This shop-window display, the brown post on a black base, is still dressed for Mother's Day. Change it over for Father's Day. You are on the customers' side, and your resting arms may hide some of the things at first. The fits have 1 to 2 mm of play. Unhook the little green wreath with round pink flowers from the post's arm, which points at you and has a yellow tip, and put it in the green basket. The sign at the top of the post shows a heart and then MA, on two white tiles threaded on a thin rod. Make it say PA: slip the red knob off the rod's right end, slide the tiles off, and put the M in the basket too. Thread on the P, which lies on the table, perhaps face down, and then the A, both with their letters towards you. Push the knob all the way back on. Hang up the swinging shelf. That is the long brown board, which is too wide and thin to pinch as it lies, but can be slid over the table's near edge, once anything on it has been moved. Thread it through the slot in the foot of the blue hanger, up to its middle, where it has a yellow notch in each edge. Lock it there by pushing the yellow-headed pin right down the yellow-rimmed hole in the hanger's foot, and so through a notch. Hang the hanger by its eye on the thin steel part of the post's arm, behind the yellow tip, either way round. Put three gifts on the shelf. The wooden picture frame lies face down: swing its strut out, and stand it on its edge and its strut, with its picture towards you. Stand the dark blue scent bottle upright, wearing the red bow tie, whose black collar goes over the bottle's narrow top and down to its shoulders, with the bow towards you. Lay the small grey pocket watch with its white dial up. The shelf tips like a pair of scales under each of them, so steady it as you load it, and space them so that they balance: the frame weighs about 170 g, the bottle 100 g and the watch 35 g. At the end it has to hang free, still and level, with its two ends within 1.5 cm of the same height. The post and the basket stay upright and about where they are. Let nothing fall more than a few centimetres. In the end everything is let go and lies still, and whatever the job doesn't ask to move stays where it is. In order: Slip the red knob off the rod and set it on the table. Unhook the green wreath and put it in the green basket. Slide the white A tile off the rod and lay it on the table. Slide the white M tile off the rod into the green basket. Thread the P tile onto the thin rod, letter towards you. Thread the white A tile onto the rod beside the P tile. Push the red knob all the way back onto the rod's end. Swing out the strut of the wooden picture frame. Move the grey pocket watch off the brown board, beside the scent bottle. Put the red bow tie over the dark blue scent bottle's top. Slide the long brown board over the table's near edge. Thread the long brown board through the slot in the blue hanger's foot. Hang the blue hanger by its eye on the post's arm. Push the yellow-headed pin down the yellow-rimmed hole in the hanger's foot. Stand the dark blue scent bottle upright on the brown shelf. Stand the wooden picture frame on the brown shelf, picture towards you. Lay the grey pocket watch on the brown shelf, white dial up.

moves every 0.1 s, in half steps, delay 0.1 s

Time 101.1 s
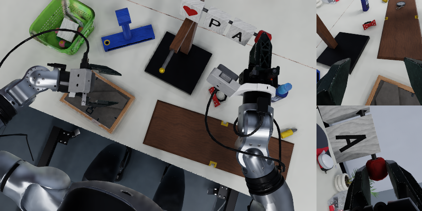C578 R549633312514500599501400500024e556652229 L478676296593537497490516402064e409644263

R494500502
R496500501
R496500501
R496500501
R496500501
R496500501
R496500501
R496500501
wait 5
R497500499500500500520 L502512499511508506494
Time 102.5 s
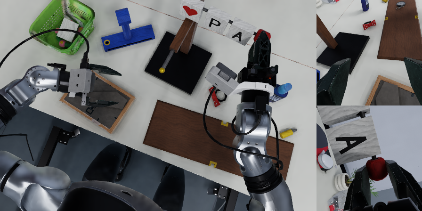C578 R549633313514500599501400500024e556652229 L478676296593537497490516402064e409645264

R497500499500500500520 L502522499524518512494
R503500469499504503514 L503530501532526515500
R512500437500508504500 L500530504534528517500
R504500445500504504500 L500520504523518510500
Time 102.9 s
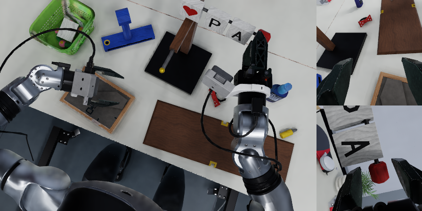C578 R547634309513501599499400501042e556653227 L479680296589544491476529407059e410647265

R514512454496506517518 L498518505523520510500
R531532458488508529518 L500516504526524511500
R544552455480512536510 L501518504532530511500
R543550455480512538500 L500518504535530512500
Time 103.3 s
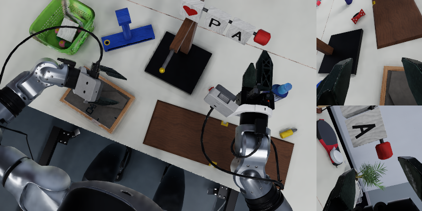C578 R549639302514507599510401506060e558654220 L479682297586550487464539415059e412650268

R541552456480512538500 L501514502536530510500
R540554454479512538500 L503510501537530507500
R537554453479510538500 L506508498536530505500
R535554452480510538500 L507508495537530502500
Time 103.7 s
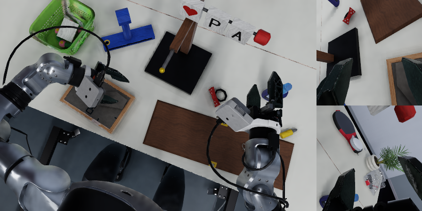C578 R556651293517526595536408519060e557657211 L479685296579558482446554435059e414653270

R532556451480510536500 L508506493537530502500
R530556450480510536500 L509504490539530502500
R527560449478510537500 L509502486539530502500
R527562449479510538500 L510502481539530500500
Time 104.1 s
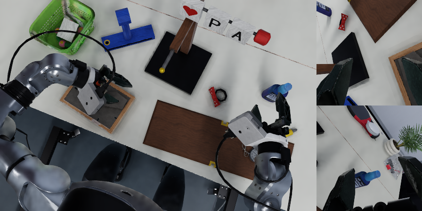C578 R561662285514541590556422527060e555660203 L480687295575564483436564458059e416654271

R518540465486508525500 L509498486525522499500
R518540463486508525500 L509500484526522501500
R517552457481508527500 L508502482529524502500
R516546464484508524500 L509498484524518501500
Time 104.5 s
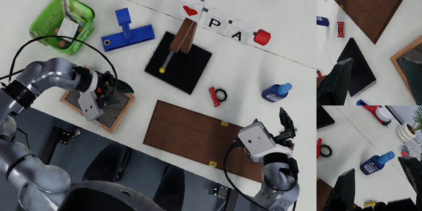C578 R563670278510551586569435531060e553663199 L481687293572567484431569479059e416654271

R515544462482508524500 L506500483525520503500
R513554456479508530500 L505502481530522505500
R515570445474510538500 L505504479535526508500
R515570445475510540500 L504504477537528511500
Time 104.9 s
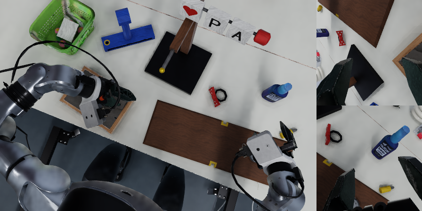C578 R565679272504560580580450534060e551664195 L482688289569572486428569499059e416654271

R515568445474510538500 L502504478536530514500
R512566444474510538500 L500506478536530516500
R510564444475510540500 L497508482533530519500
R509564445475512540500 L497508482531530520500
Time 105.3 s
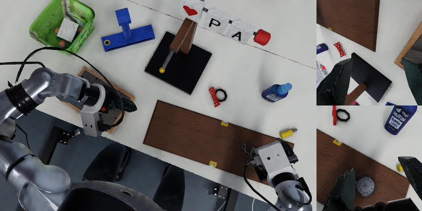C578 R567689263493570571590474534060e549666192 L481689286560580491424560526059e416653272

R507562446475512540500 L496508484528530523500
R504564445473510541500 L496512484525530525500
R502544461481506529500 L493512488522532528500
R499524477489504515500 L490516491518532529500
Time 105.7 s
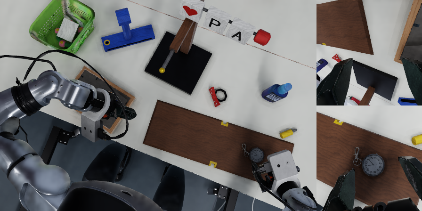C578 R569699256482576563595497531060e549666192 L481690285547588496423543548059e419652275

R496508489494502507500 L487516494514532531500
R496506491495500504500 L488516496512532532500
R496506491495500504500 L486514501509532533500
R496504491 L484514502507532534500
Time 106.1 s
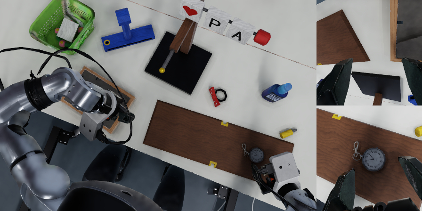C578 R569699255482576562595498530060e549666192 L479691285530595498429523567059e425651279

R499504492 L483514507502534533500
R500502496 L484514508500534532500
L483512511500536532500
L482510514500536532500e548464518
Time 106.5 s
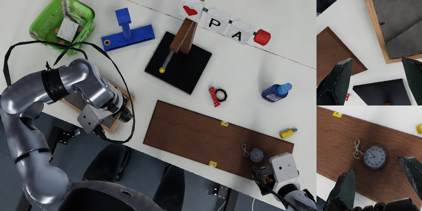C578 R569700255481577561595500530060e549666192 L477692287511599497441509580059e433648284

L482510514498538529500e552464516
L478512520497538531500
L475514518496538529500
L477508524496538529500
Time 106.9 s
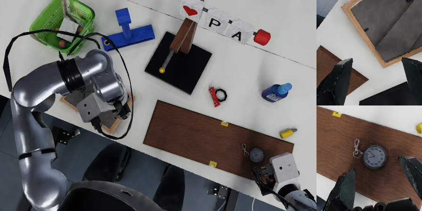C578 R569700255481577561595500530060e549666192 L476693288497600493461506592059e442641286

L467510537504536531500
L469512531503534529500
L476506531504530522500
L483502528505528517500
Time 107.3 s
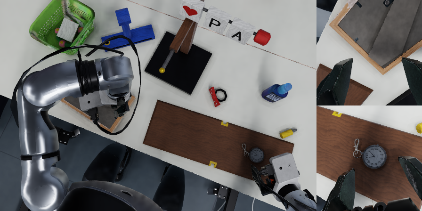C578 R569700255481577561595500530060e549666192 L472694292483598494479503598059e449633285

L486500529505530517500
L489500526504530516500e529462486
L490502519503520512500e522470489
L492504512501510508500
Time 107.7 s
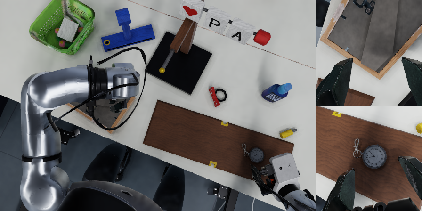C578 R569700255481577561595500530060e549666192 L471694295475597498495501600059e452630284

L494504507
L497498510
L498496512
L498496512
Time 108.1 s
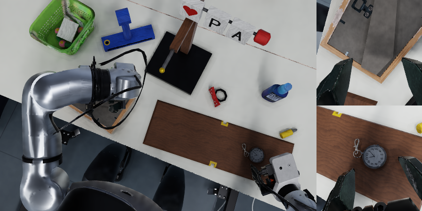C578 R569700255481577561595500530060e549666192 L470695295473596496495502600059e454629284

L499498509
L500498504
hold
hold
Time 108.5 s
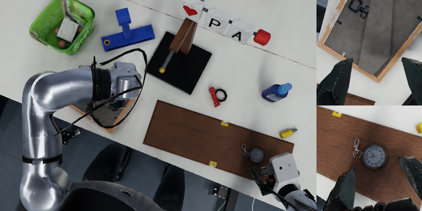C578 R569700255481577561595500530060e549666192 L470694296473596498496501600059e454629284

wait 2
R496508506500490500500 L496522500
R495516510500482500500 L491538499501500497500
R495520510499478498500 L492546497
R498522505497480497500 L496536495e499508503
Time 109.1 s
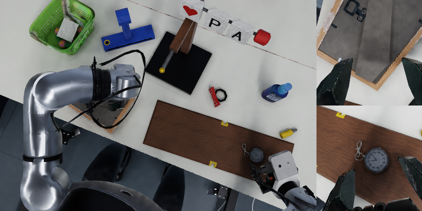C578 R568700256476576561593500536060e549666193 L469698296472596499496500600059e453631284

R498516501497486499500 L498522494e507494497
R498518505497484499500 L498514494497498499493
R496518506499484498500 L496512495497498499493
R497520508499482498500 L498508494
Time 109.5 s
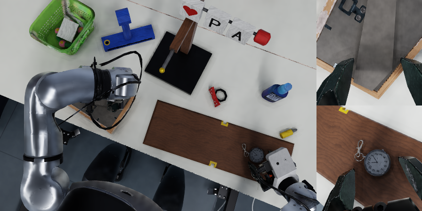C578 R567703258470576558589500546060e551667197 L468702296474597500496499600053e454631285

R495520504497482499500 L498508494
R496520506497482499500 L495508493e507492497
R496516501497488499500 L497506493e507490497
R496514501497494499491 L497504493496498501491
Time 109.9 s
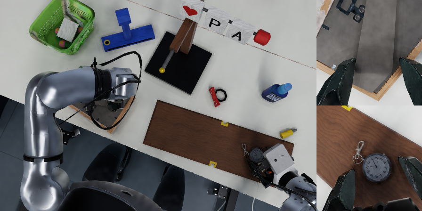C578 R567705259465576555584500554060e551667200 L468703296474597501497499600052e454631284

R494512502499496498491 L497504493496498500491
R495510504500498500482 L499502496498498501482
R496506501500498500482 L499502498497498499482
R498504501499500498482 L499502498498500501482
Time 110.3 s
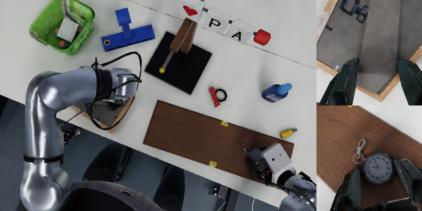C578 R566707259464576554584500555040e551668201 L468703296474597499496500600044e455630284

R498502501499498498482 L499502498500500500491
R498502501499498498491 L499502498500500500491
R498502501500498500491 L499502498500500500491
R498502501500500500491
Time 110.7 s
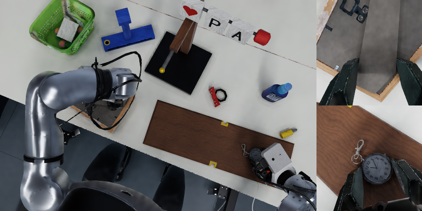C578 R566707259464576554583500555040e551668201 L468703296474597499496500600044e455630284

hold
hold
hold
R504480509500508500490 L499496498499500492490
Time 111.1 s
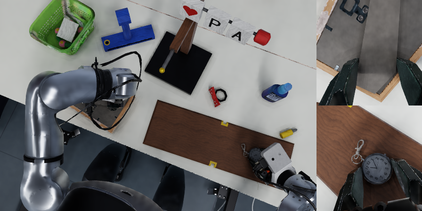C578 R566707260464576554583500555040e552668201 L468703296474597499496500600044e454630284

R508458520500516500490 L500490500500500485490
R515458539500530500490 L500486500500500478490
R521466554503540501490 L504482500502502478490
R522484560503544503490 L501486497502486484490
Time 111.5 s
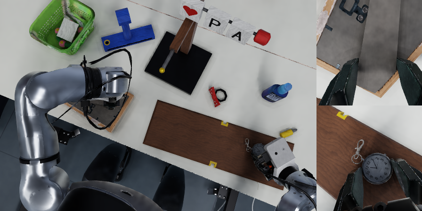C578 R569702265474577558591499542040e552667203 L467702296484599499494500600044e449629284

R520496557501546504490 L497492497502470493490
R521502558501546502490 L493494494499458498490
R523504560497546499490 L490496497499454498490
R525520557497542499490 L490496497499452498490
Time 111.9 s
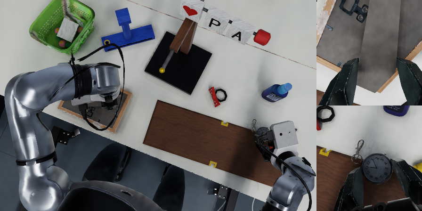C578 R571701275486576564598501520040e552669209 L466701296487599498478499598044e445628284

R528536554497540497490 L490496495499452498490
R522542528497526497490 L490494497499452498490
R515534511497512497490 L486496497497450499490
R511516500 L485496500497450499490
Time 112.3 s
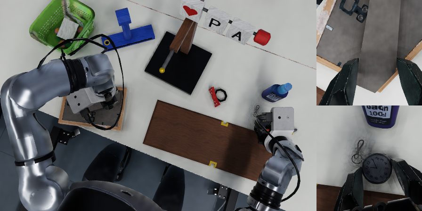C578 R574708283500577564600501499040e550672218 L464701295489599494448499586044e443629284

R503504503 L484496504499452498490
R501498504 L485496506499452498490
L487496505499452498490
L484494504499452498490
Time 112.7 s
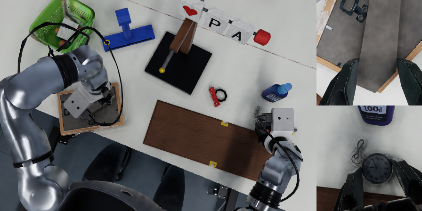C578 R575709283500577564600500499040e550673218 L461701296491599491426499568044e440629283

L484494504499452498490
L481496507499452498490
L483496507499452498490
L481496507501452497490
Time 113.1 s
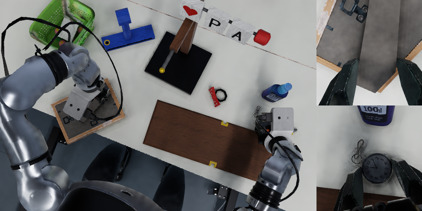C578 R575709283500577564600500499040e550673218 L457701296494599489410499544044e437628282

L481496507502452499490e464512490
L481496505499454498490e460516490
L485496506499454498490
L488492509501456497490
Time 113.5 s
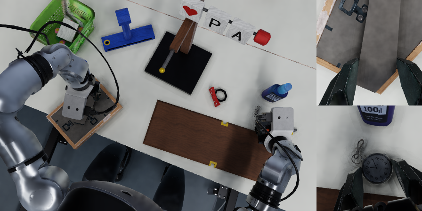C578 R575709283500577564600500499040e550673218 L453701297496599487401498517044e431630280

L484494508501454497490
L480496504501454497490
L481498501501454497490e462514480
L481498501499454498490e460516479
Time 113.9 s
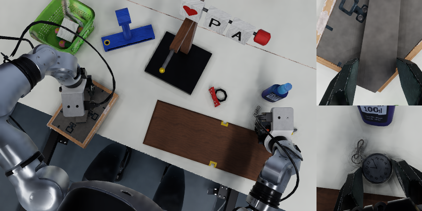C578 R575709283500577564600500500040e550673218 L448701298500599488401498488044e426630277

L484494504500454496490
L486490508503456497490
L484494504501456497490
L485496500501456497490
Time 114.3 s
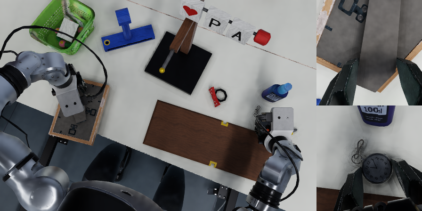C578 R575709283500577564600500500040e550673218 L443701298503599488408498461044e420632273

L482496498501456497490
L480496497501454497490
L482496498499454496490
L480496499499454496490
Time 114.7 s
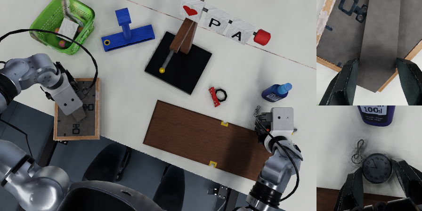C578 R575709283500577564600500500040e550673218 L439701298506599490423498437044e416632269

L480498497501456497490
L480498497501456497490
L480498497501456497490
L478496498499456498490
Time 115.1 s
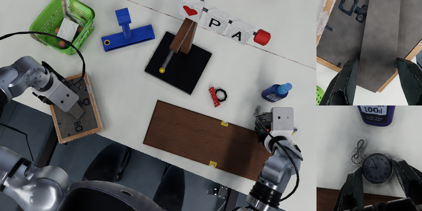C578 R575709283500577564600500500040e550673218 L434701297508599492441499420044e412633265

L477496496499454498490
L475496497499454498490
L476496499501458497490
L485496500502472499490
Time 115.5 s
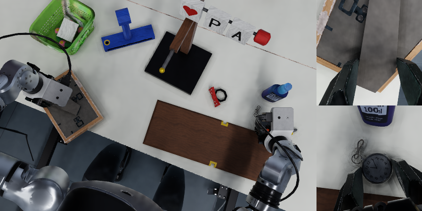C578 R575709283500577564600500500040e550673218 L429701297510599494466498406044e410634261

L488496503502482499490
L491496504501488497490
L487496505501486497490
L485496506502486499490
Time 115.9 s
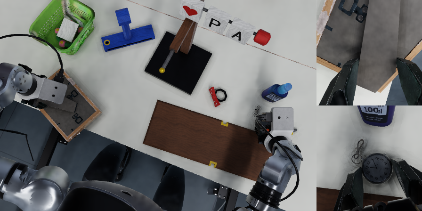C578 R575709283500577564600500500040e550673218 L425701296511599496479498402044e408635258

L485496506502486499490
L485496506502486499490
L490496506502490499490
L496498506
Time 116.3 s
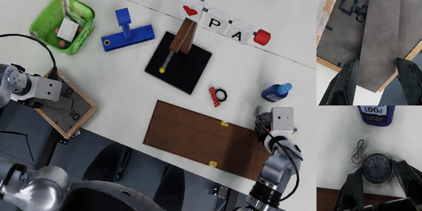C578 R575709283500577564600500500040e550673218 L423701297511599497486499401044e408635258

L500498506
L501498504
L503496503
L503496503
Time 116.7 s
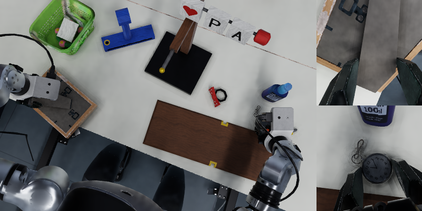C578 R575709283500577564600500500040e550673218 L422701297511599497488499401044e408635257

L503496503
L503498503
L503498503
hold
